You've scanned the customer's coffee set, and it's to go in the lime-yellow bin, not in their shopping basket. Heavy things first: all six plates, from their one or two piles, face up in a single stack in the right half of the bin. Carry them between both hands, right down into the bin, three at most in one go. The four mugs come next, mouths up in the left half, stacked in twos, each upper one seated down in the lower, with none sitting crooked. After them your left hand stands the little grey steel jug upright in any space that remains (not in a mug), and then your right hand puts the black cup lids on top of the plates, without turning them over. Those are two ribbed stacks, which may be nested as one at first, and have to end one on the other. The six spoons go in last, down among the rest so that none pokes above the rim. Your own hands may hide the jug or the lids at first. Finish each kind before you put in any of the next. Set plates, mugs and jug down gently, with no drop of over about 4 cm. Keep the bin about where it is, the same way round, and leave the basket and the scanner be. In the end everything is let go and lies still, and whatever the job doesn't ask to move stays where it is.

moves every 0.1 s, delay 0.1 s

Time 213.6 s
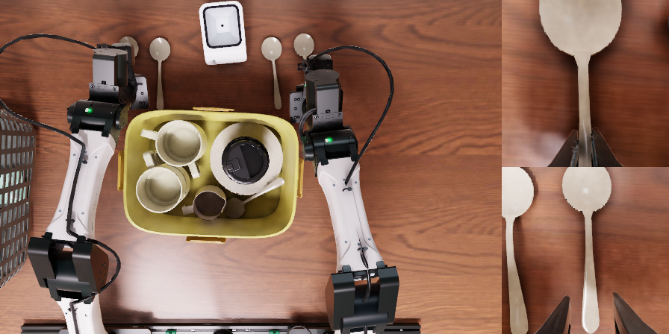C594 R533742274496587550600501506026 L437752277498594533600501503009

L500501499500500500491
L500479502500498498491
L501457506500496496491
L502422509506490489491
L502398512512484483491
L501398501513480478491
L502391500517479476492
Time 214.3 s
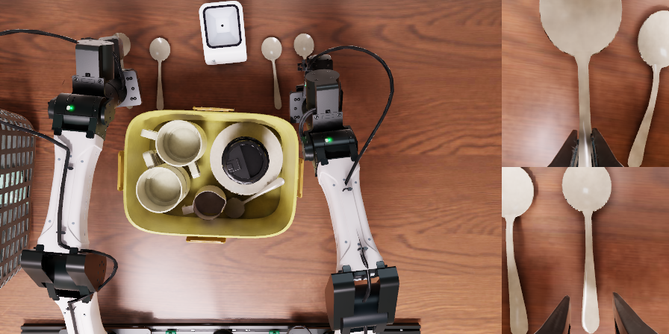C594 R533742274496587550600501506026 L437736277504595530599492512009

L504378500521480474491
L506376498521482473491
L508388495518484472491
L508396492515486472491
L519414482509490474491
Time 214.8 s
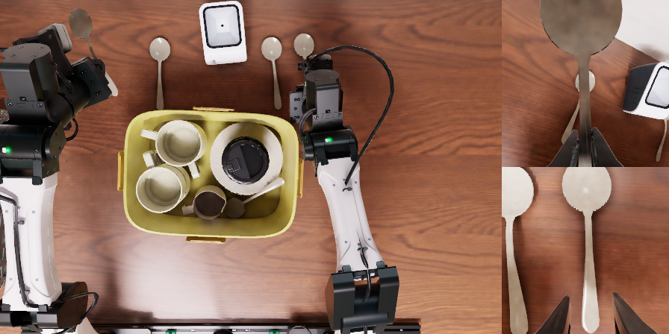C594 R533742274496587550600501506026 L437700279519583552589463528009

L529427475506493475491
L543447461496495476491
L552461449488496476491
L564474440480496477491
L571478436476496477491
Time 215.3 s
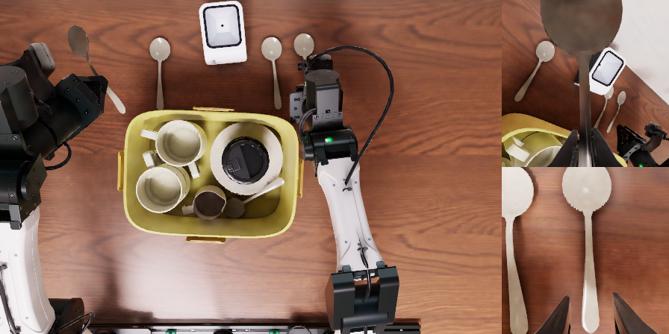C594 R533742274496587550600501506026 L447681267536578550569441542009

L572478433474494478491
L569475435475492479491
L567476433473490481491
L566476430471490483491
L565485427468489487491
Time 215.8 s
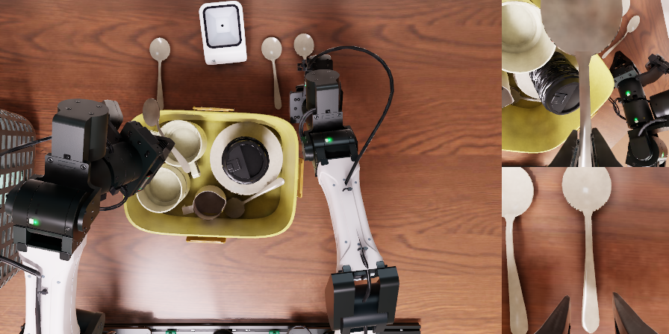C594 R533742274496587550600501506026 L470681245550583523555449566009

L565492427465488489491
L562492427465487492491
L559490428466487494491
L550501440469487499491
L541514451470488503491
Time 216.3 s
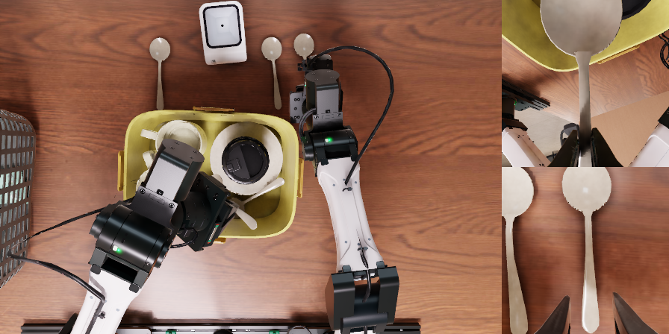C594 R533742274496587550600501506026 L496682219557582492543478588009

L525532468475489509491
L516546481479491513491
L508558489486494510491
L505565493493496506491
L500556490496498504491
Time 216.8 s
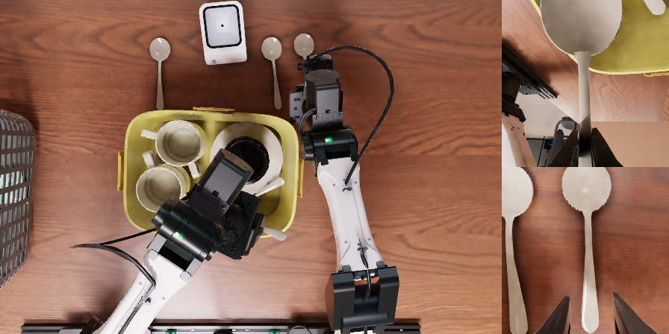C594 R533742274496587550600501506026 L508700209552582474534509594009

L498533487
L499517489
L501517491501499500491
L500520491499499501491
L500522491497499502491
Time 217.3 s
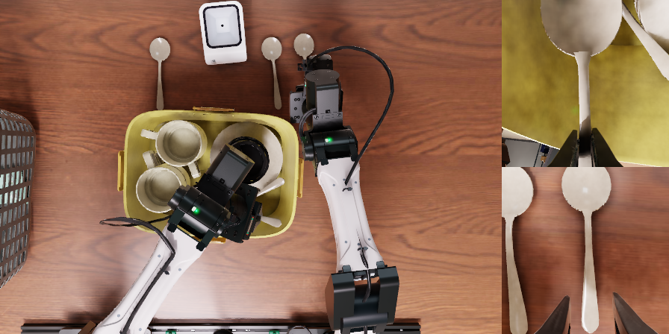C594 R533742274496587550600501506026 L507720209550582472532512594009

L500518492497499501491
L500516493497499501491
L500512492497499501491
L500508492497499501491
L501506492497499501491
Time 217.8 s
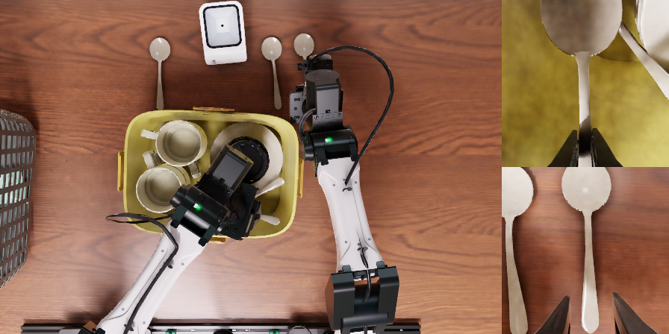C594 R533742274496587550600501506026 L507725208550582473532512594009

L501504492497500501491
L501503492497500501491
L501503492497500501491
L501503493497499501491
L501502494
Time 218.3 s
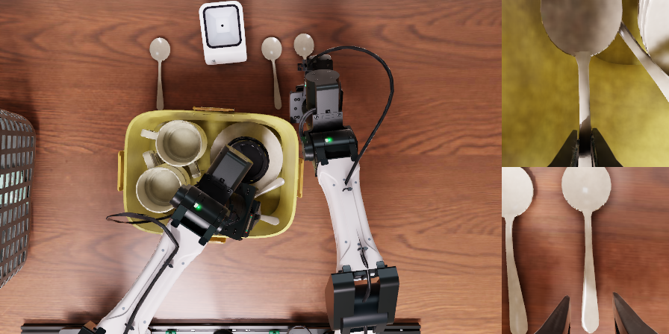C594 R533742274496587550600501506026 L507726208550582472531512594009

L502500496
L502499497
L502498498
hold
hold
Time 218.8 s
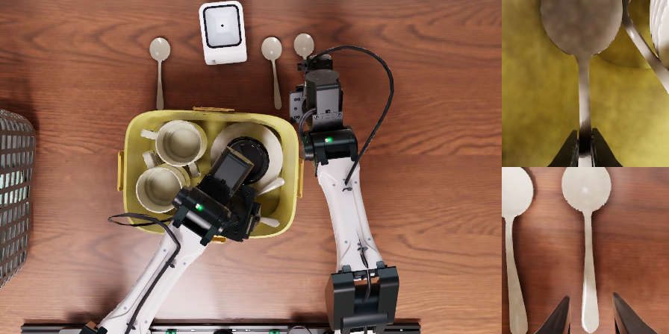C594 R533742274496587550600501506026 L507727207549582471530515594009

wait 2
R500510503 L500499500500500500514
R501520506 L500499500500500500514
R501529506 L502476503503501498511
R500533503 L504452506506501496500
R500522501 L505432508513505496500
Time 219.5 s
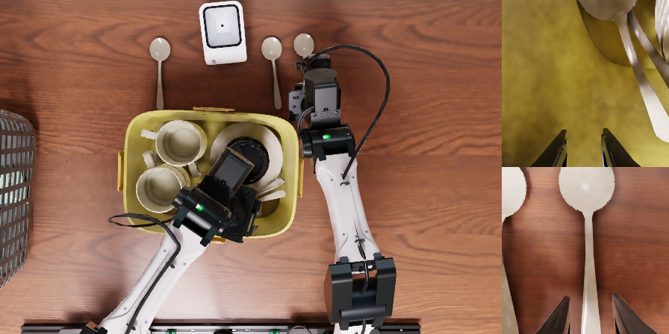C594 R533748276496587550600501506026 L507725206549582470530517594021

R500513498 L504420508519508495500
R500508498 L494434516522512498500
R500507499 L484452528523514501500
R500507498 L470468546527518505500
R500507498 L459481562530522507500
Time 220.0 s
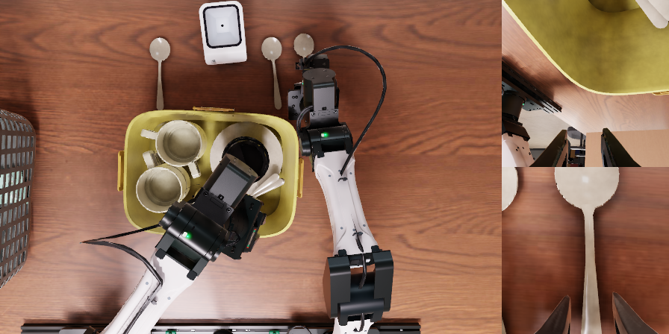C594 R533750276496587550600500506026 L507702207549584476539504592021

R500507498 L451494574535523507500
R500505498 L450498576538523506500
R500503499 L449498572538523508500
L450496571539523510500
L448500572538523514500
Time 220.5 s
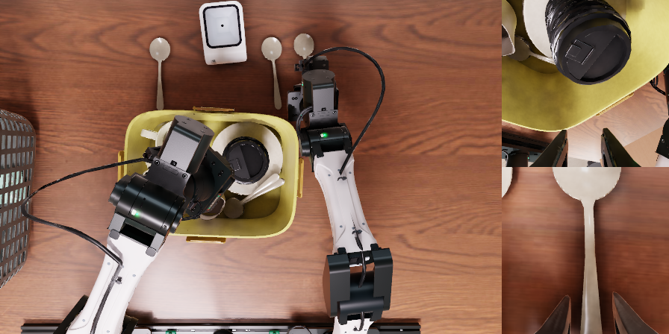C594 R533752275496587549600500507026 L491694233544590503561468573021

L445503571536521517500
L443505571535520520500
L442507571533519523500
L441514567530519527505
L441520568528518529505
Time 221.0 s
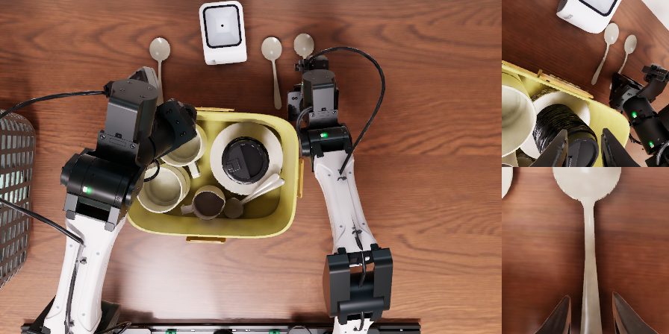C594 R533752275496587549600500507026 L475693260537585537579450535023

L443525564524517531500
L443532558520516533500
L453542547513514532500
L461544536508512530500
L475560520500512527500
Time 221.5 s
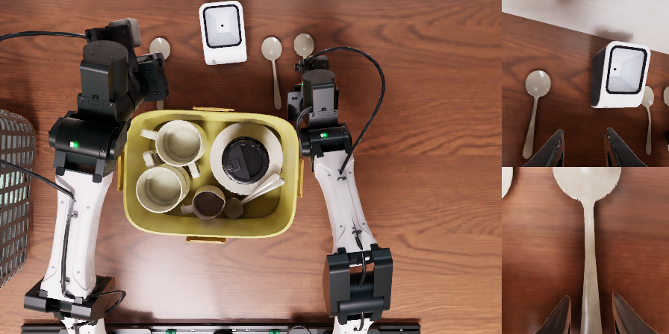C594 R533752275496587549600500507026 L460704283522581555595471505026

L485573511494513526500
L487586498487510522500
L485593491483508519500
L488578486484505514500
L489562486487503510500
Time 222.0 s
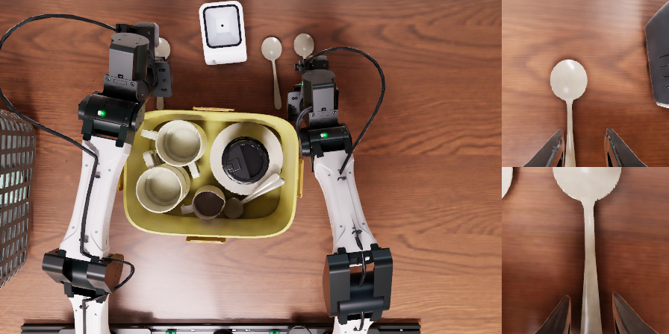C594 R533752275496587549600500507026 L456732284510590542599492494026

L490536492493502508500
L491519497497501506500
L492510500499501505500
L492509500499501505500
L493508501499501505500
